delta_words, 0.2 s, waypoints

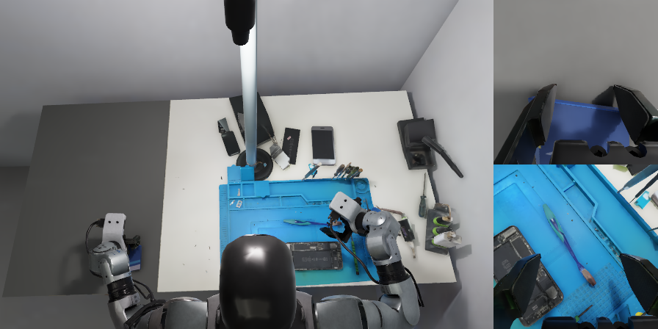R 225 942 260, -50 79 35, 58 1 81, 82. L -342 1014 216, 2 88 47, 100 -1 -4, 59. Camera 1028, 0 92 40, 100 0 0

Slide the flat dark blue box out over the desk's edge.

R right 0 tipaway 0 L left 3 up 1 near 33 ccw 10 close 1
